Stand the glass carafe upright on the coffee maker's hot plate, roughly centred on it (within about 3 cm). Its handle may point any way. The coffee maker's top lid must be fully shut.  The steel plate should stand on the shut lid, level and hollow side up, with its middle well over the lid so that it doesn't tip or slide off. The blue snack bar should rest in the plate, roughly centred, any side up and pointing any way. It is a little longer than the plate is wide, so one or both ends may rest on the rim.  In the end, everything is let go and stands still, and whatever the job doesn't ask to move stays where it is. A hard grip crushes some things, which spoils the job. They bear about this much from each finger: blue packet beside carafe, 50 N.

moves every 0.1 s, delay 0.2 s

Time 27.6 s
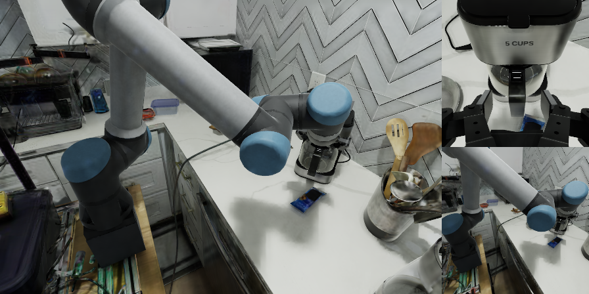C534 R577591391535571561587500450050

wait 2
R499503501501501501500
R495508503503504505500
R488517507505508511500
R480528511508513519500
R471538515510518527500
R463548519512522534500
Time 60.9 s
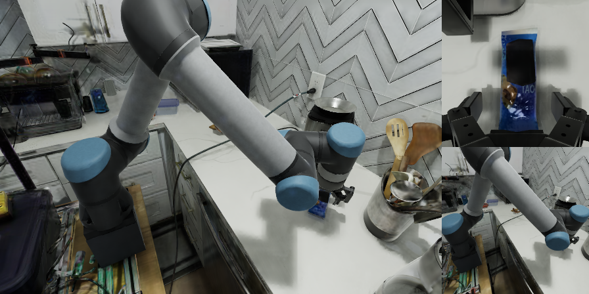C534 R583631375518594529585500447070

hold
R504502504500501500496
R507505509
R510508512
R510507512
R509509512
R508511511
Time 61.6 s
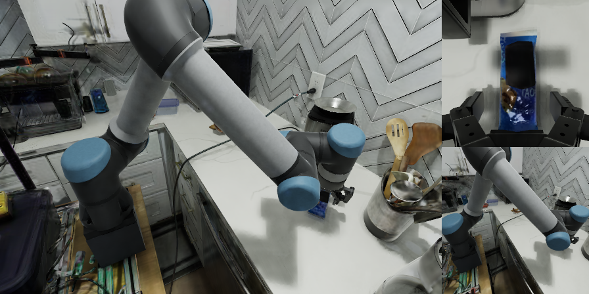C534 R584632376518594529585501447067

R508512510
R506511508
R505511507
R504511506
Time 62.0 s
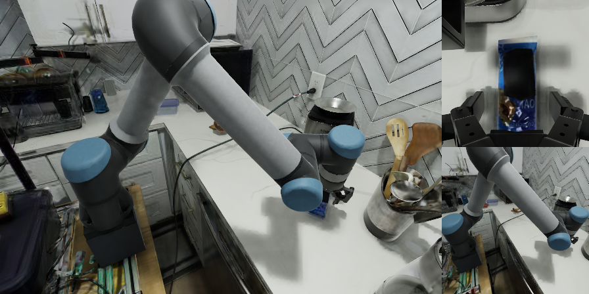C534 R586634378518594529585501447067

R504509505
R503508504
R503506504500500500460
R502504503500500500460
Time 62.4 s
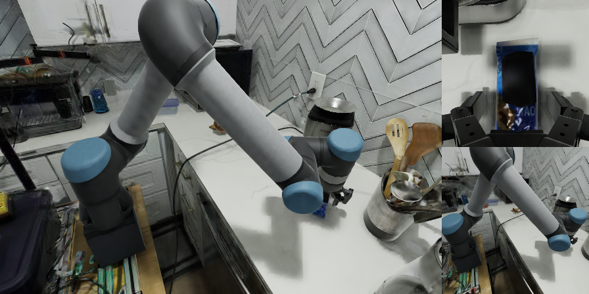C534 R587637379518594529585501447067

R502503503500500500460
R501501502
R501500502500500500460
R501500502500500500460
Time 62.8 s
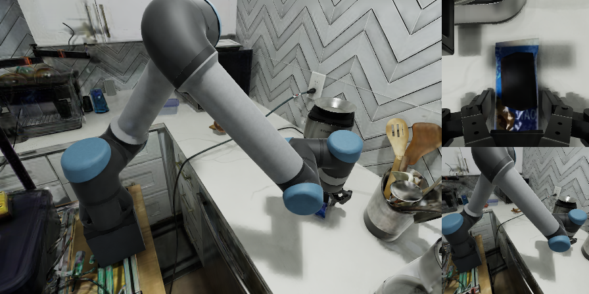C534 R587639380517594529585501447047

R501500502500500500460
R500500501500500500460
R500494501
R500488501
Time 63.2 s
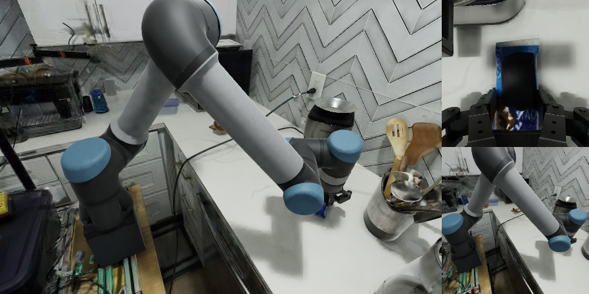C534 R587639380517594529585501447041

R500482500
R500477500
R501478499
R501483499
R501487499
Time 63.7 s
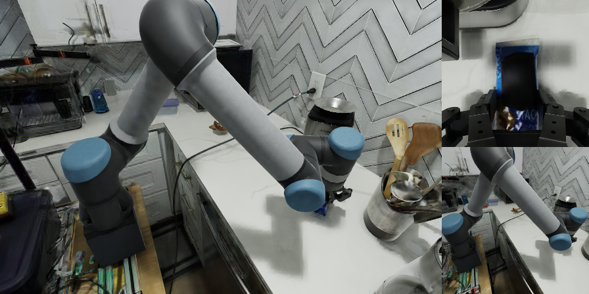C534 R587636381517594529585501447041

R501491499
R501493499
R501494499
R501494499
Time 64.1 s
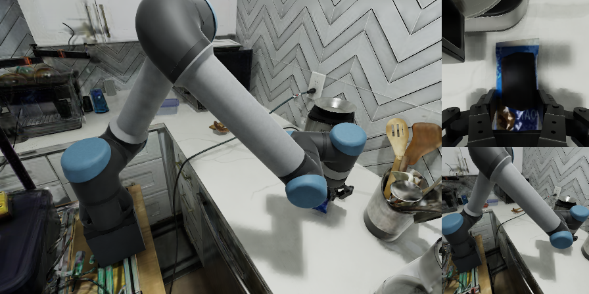C534 R587634381517594529585502447041

R501495499
R501496499
R500498500
hold
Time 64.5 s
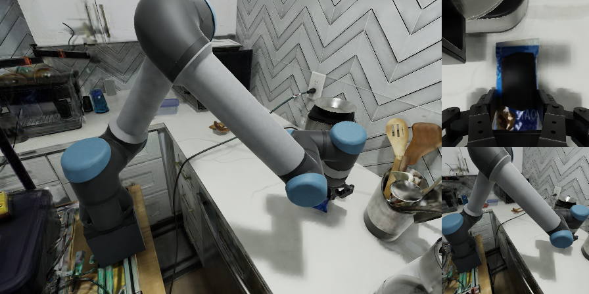C534 R587633381517594529585501447041

hold
hold
hold
hold
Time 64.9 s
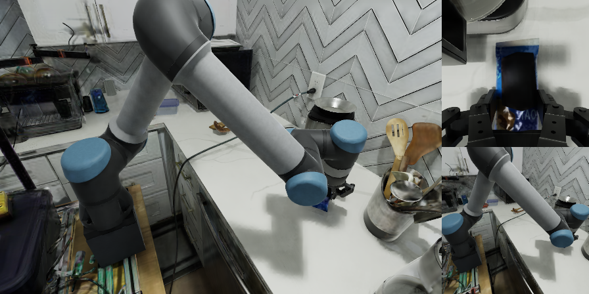C534 R588632381518594529585501447041

hold
R502493498500501500490
R506469494500503500490
R511433489500505500490
R513393485500508500490
R510358482500510500490
R506380486500509500490
R497367487500510499490
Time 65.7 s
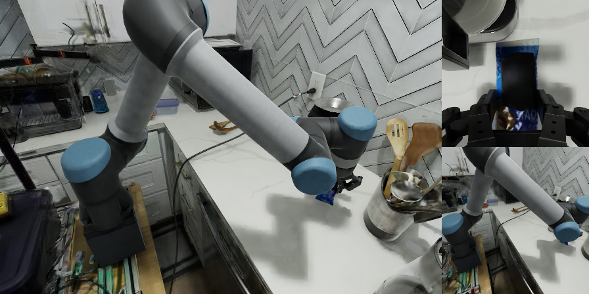C534 R590619378518594528583501444041

R488366489500510499490
R488394492500507499490
R483398494500507499490
R484420496500505500490
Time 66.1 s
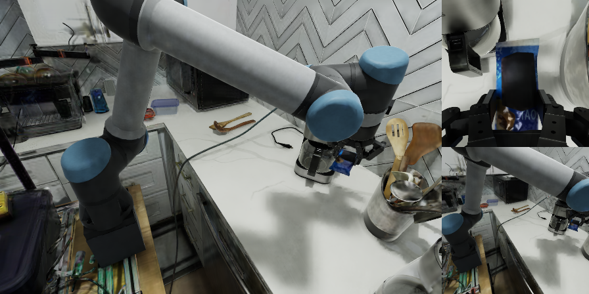C534 R590588375521594527578501437041

R488443497500504500490
R492463498
R495479499
R498489499
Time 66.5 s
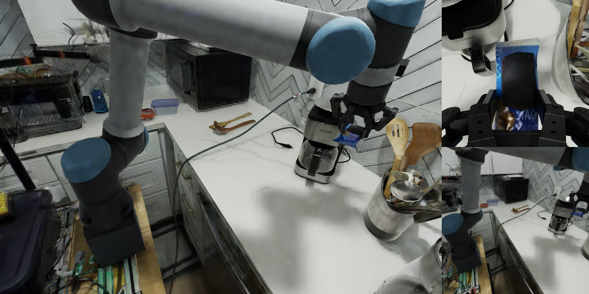C534 R586568374522594526575500434041

R499494499
R500497500
hold
hold
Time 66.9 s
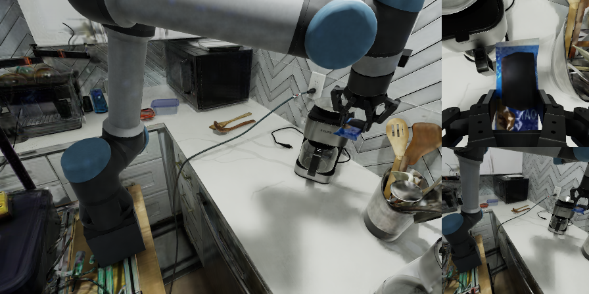C534 R586564374523594526574501433041

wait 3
R501501506
R503501512
R504501517
R505502521
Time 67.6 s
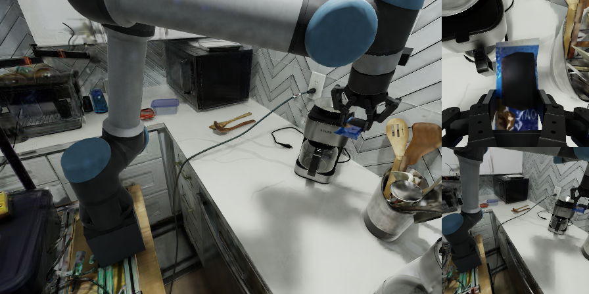C534 R586564374523594526574500433041

R506502523
R506503524
R506503524
R506503523
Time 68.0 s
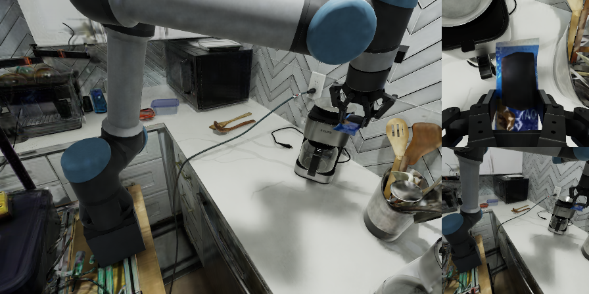C534 R586563378523594526574500433041

R506503523
R506503523
R506503524
R507503524
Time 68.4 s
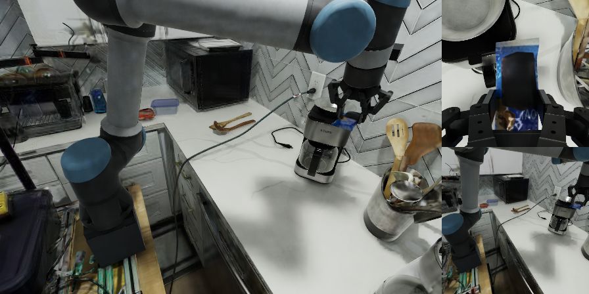C534 R588563384523594526574500433041

R507503524
R507503525
R507503525
R506503523
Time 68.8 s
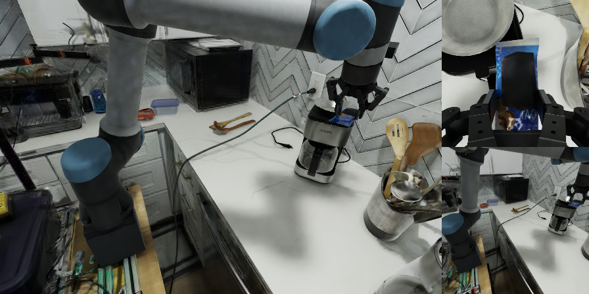C534 R589563390523594526574500433041

R506503523
R506503523
R506503524
R506503524
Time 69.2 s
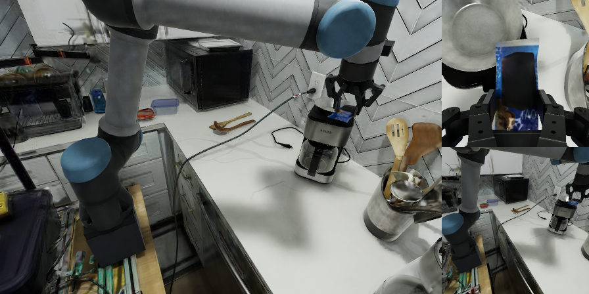C534 R590563395523594526574500433041

R507504525
R507504525
R507504525
R506503523
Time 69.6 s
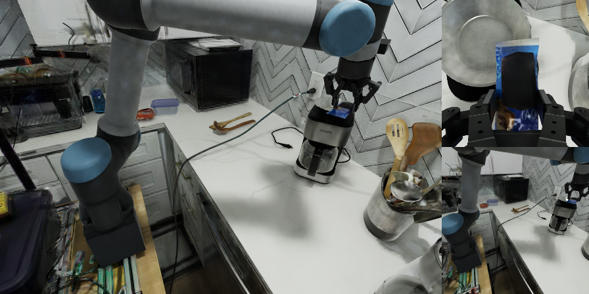C534 R591563401523594526574500433041

R506503523
R506503523
R506504524
R506504524
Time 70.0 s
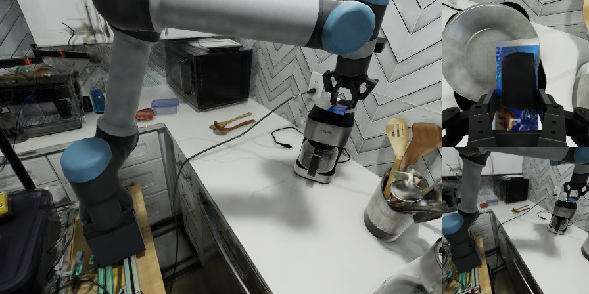C534 R593563406523594526574500433041

R506504524
R506504522
R506504521
R506504519
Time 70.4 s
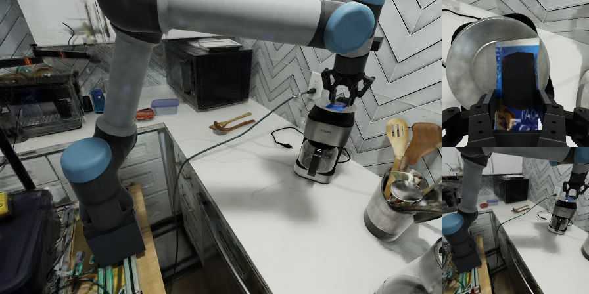C534 R594563412523594526574500433041

R505504518
R504503516
R504504514
R504505513
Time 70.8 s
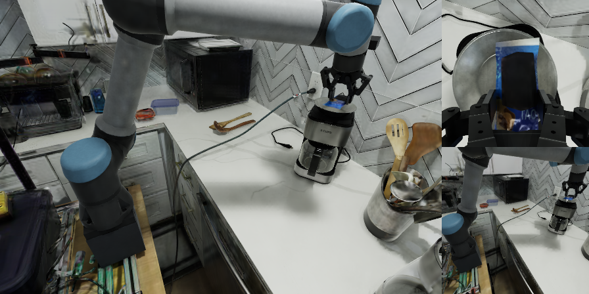C534 R595564416523594526574500433041

R503506511
R503506510
R503506509
R503506509
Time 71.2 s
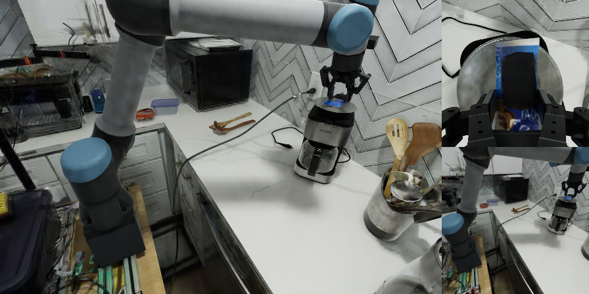C534 R596564420523594526574500433041

R503506508
R502506507
R502506506
R501507505
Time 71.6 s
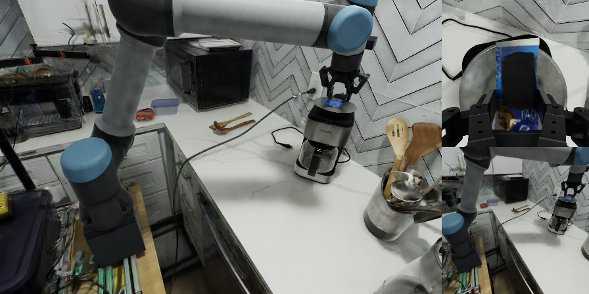C534 R596564422523594526574500433041

R501507504
R501507503
R501508503
R501509503
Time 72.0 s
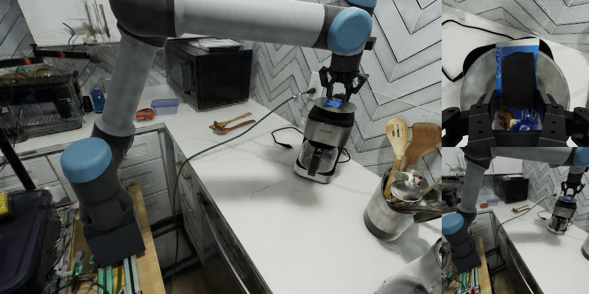C534 R597565423523594526574500433041

R501509503
R500509502
R500508502
R500509502
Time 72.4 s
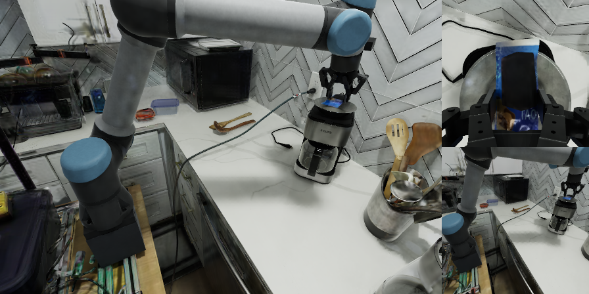C534 R597565423524594526574500433041

R500509501
R500510501
R500510501
R500509501
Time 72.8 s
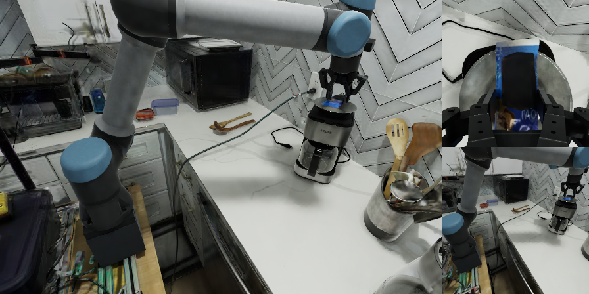C534 R597566423524594526574500433041

R500508501
R499507501
R499507501
R499506501
